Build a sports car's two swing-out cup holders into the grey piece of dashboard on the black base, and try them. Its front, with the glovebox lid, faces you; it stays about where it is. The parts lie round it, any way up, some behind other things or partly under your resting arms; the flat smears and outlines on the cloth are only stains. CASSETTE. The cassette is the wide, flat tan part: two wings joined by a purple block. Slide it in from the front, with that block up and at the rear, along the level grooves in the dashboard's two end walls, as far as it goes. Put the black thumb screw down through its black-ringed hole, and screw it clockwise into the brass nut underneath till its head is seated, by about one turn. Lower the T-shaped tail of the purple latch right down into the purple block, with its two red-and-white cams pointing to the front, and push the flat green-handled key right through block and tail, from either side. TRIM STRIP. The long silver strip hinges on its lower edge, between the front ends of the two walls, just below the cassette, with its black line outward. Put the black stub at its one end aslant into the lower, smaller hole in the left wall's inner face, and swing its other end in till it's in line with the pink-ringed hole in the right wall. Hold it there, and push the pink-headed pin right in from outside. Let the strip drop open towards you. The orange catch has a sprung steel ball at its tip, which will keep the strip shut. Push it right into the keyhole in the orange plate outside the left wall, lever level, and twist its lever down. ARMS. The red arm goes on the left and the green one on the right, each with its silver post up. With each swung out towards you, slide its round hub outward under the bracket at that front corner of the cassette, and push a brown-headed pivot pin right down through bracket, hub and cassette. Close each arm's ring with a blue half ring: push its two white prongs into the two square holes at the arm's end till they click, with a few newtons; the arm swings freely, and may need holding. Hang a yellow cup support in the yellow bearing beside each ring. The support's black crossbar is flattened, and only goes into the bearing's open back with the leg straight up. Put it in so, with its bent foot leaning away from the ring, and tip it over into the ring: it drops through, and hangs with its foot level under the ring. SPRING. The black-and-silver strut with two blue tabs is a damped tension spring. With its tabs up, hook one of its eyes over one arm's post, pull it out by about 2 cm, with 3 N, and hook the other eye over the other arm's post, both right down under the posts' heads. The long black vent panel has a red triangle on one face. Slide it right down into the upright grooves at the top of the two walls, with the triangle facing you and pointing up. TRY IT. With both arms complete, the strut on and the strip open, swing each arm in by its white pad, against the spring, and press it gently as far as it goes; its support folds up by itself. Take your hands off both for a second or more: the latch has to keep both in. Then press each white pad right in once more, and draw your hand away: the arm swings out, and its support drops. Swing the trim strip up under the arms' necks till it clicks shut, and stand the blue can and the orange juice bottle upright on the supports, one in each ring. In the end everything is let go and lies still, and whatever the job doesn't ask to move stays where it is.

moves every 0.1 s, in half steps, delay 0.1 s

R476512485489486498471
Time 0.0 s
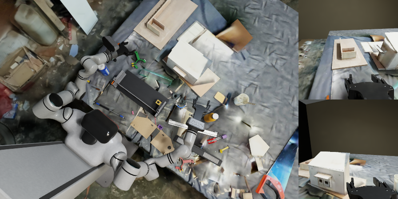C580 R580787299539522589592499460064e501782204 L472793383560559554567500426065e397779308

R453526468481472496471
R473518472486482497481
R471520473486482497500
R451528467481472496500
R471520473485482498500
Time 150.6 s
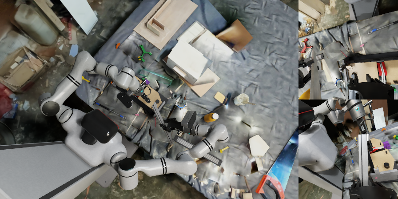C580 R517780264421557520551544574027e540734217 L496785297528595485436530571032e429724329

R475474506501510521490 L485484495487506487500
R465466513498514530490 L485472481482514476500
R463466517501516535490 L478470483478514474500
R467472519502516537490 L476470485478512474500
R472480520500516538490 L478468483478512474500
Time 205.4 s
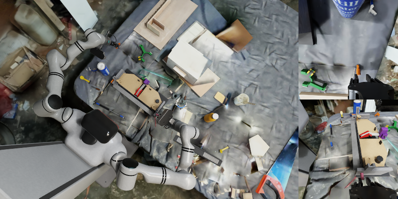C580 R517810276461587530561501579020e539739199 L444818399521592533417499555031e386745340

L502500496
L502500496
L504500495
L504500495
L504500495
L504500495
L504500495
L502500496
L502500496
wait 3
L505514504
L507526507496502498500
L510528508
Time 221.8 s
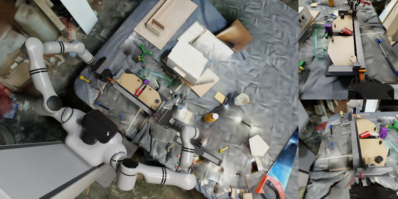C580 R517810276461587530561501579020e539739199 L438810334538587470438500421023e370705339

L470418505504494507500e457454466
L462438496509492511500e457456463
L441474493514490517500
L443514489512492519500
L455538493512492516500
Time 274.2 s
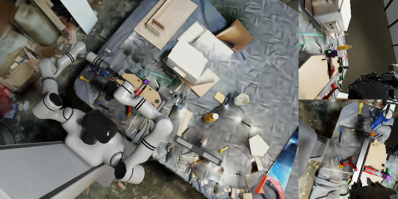C580 R476783298502600505529495596024e514709260 L470781321582511444500402481000e368756331

R472506494481470493500
R472510494481470493500
R474526493481470493500
R479540492481470493500
R486558493484472494500
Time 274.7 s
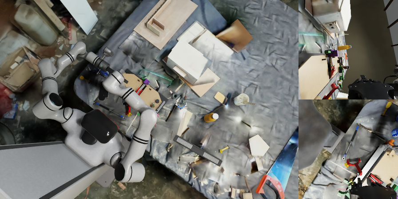C580 R470787297508599490501510599024e500711268 L470781321582511444500402481000e368756331

R490564495487476494500
R492556495488482496500
R493544497491486496500
R496538498492490495500
R498532497495492496500
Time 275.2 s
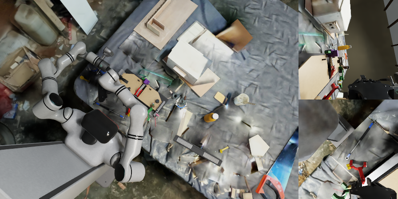C580 R467800296514597481483521596024e490718271 L470781321582511444500402481000e368756331

R498526497496492498500
R499522498496494498500
R500518500498494497500
R500516500498494497500
R502516499497496499500
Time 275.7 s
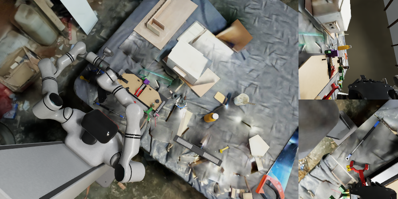C580 R467805296517596479478524594024e485722272 L470781321582511444500402481000e368756331

R502516499497496499500
R502514499
R502508499
hold
hold
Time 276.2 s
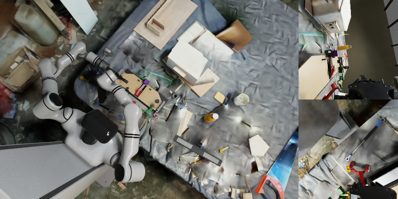C580 R466808296518596478476526594024e484724272 L470781321582511444500402481000e368756331

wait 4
R502518496499498498500
R506536494
R502526496
R501520494
R503524493
R504516495
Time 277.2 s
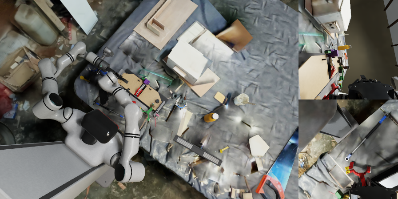C580 R468814295519596478475526593024e484727272 L470781321582511444500402481000e368756331

R502514496
R502516496
R501518494
R501510497
R501508497e498492501
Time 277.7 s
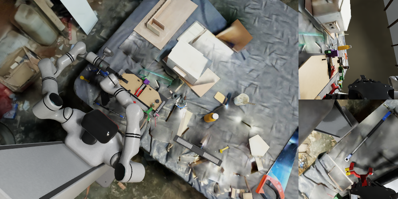C580 R468818294519596478475526593024e485729272 L470781321582511444500402481000e368756331

R501512497e498492501
R499510498
R501510497
R501506497500500500476
R499502498500500500476
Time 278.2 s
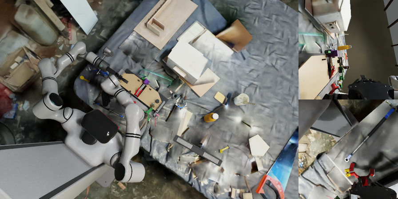C580 R469821293519596478475526593020e485729272 L470781321582511444500402481000e368756331

R499500498500500500484
R499500498500500500484
R499500498500500500484
hold
hold
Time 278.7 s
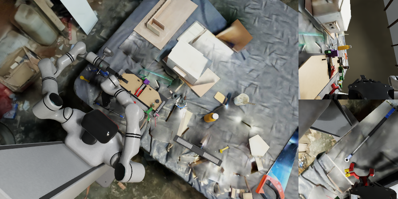C580 R469821293519596478475526593017e486728272 L470781321582511444500402481000e368756331

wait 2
R500480500
R500458500
R499436503
R499428503
R502428503501500502490
R513430501502496511490
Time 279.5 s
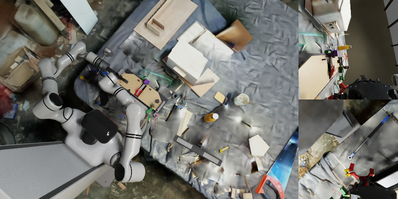C580 R469809293519596478475527593017e488722272 L470781321582511444500402481000e368756331

R524430501505492518490
R524450501506496513490
R533456500507494519490 L505496478504494491521
R538452497508488531490 L511494455506486480521
R536464501507496519490 L507500467503488486516
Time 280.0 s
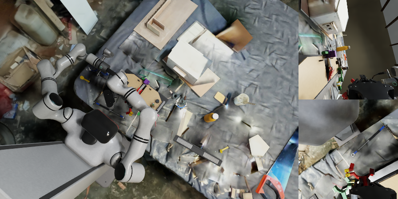C580 R474795292505598483463518591017e503714267 L471779318584507446495402479010e366757328

R535464499507496519490 L508500469501488487500
R536452496508486528490 L514494458505484478500
R538462500505494518490 L506500465502490485500
R531466497505496518490 L508498471501490487500
R527462497507492522490 L511494469505488485500
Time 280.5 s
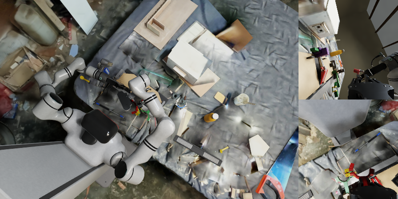C580 R483785292487598488453505588017e519712257 L473779309589496455483405474020e359766316

R536464496506496520490 L508498464500490486500
R518478498503498512490 L505500482500494493500
R516482499501498509490 L506498484500494493500
R512480500503494512490 L506498484502494492500e502520463
R516480499502498511490 L504500481500494493500
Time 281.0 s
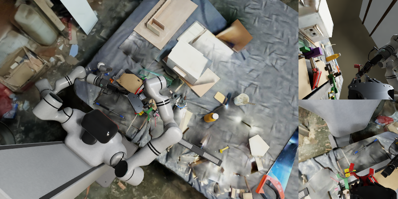C580 R488779291475596491448495585017e525712251 L475778303591488461475408469020e358772307

R513484499503498508490 L503496486500496493500
R509486499503498508490 L504498488501496494500
R509486499503498508490 L504500488502496496500
R509486499503498508490 L504500488500496496500
R509486499502498506490 L502498489500496496500
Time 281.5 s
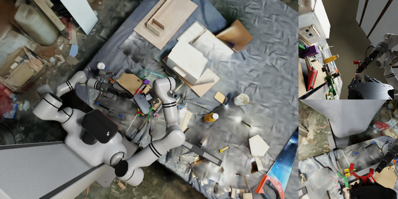C580 R491776291468594492447489584017e527712249 L476777299592484464472410467020e358775300

R506488498 L502500492
R501492502 L502500496
R498496501
hold
hold
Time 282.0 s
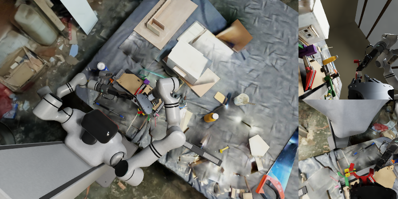C580 R493774291466594492447488584017e527712248 L477777298592483466471410467020e359776298

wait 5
L510498494
L520498487499500498500
L522498486
L516498492
L513496494
L513496494
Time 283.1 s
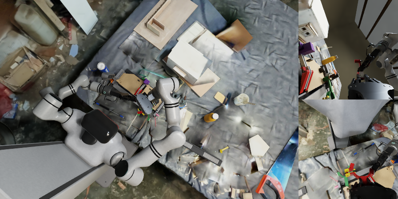C580 R492774291466594492446488584017e527712248 L481777296592482466470410467020e361777297

L515496493
L516496495
L514496496
L508498497500500500480
L503498498500500500480
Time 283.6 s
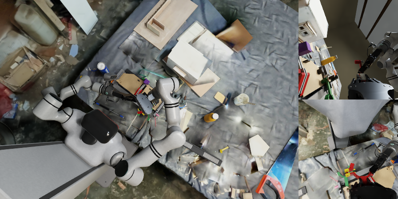C580 R492774291466594492446488584017e527712248 L484776295592482466470410467017e363778298

L500500500500500500487
L500502500500500500487
L500502500500500500487
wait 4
R500500500501500502514
R500500500501500502508
R500498500501500502505
hold
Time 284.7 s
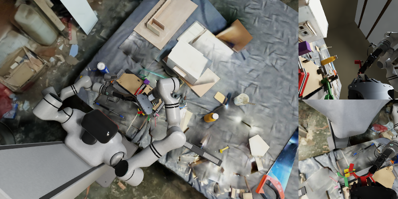C580 R492774291465594492447487583024e528711248 L484776294592482466470410467014e363778297

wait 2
R509480504
R517458504
R519446504
R519446504
R512468504 L477514512492490503490
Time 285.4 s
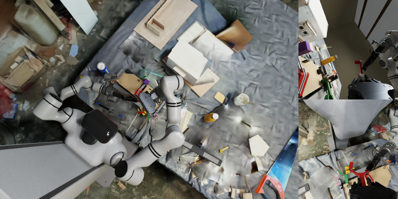C580 R495766291465593492446487583024e526708249 L484776294592482466470410467014e362778296

R504492502 L456530524485482507490
L456534524485482507490
Re496484498 L456532524485482507490
Re496484498 L448536526484480508490
R501496502 L455534522485482507490
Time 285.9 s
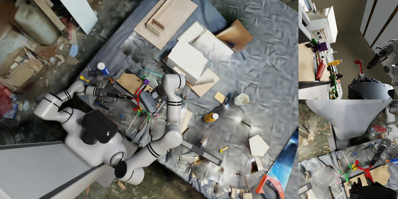C580 R496764292465593492446487583024e524704249 L474783300597484482479406473014e355776286

L455534522485482507490
L448536526484480508490
L454532525485482507490
L454532525485482507490e491488453
L448536526484480508490
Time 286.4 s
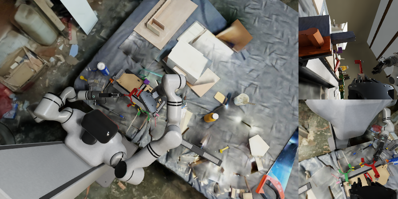C580 R496763292465593493447487583024e524703249 L462791306599489500489402483014e349772274

Re494486499 L455534522487482509490
Re494484499 L457530523487484506490
R497496502 L457528523487484506490
L461528520487484506490
L470520517490488504490
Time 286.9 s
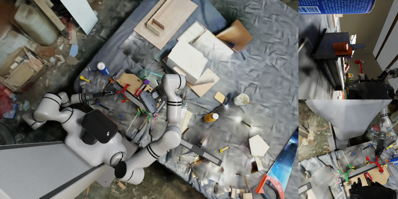C580 R496763292465593493446487583024e524702248 L451799312599496516497400494014e348769265

L480520513495492503490
L487518509
L490518506498498501490
L493512504
L495510503497498499490
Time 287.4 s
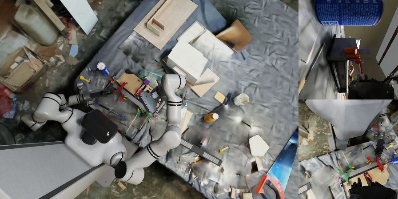C580 R496763292465593493446487583024e524701248 L446805314598499521500400498014e348768263

Re496488500 L494510506e510506496
Re494488499 L494510506
L497510502500498500490
L500506500
hold
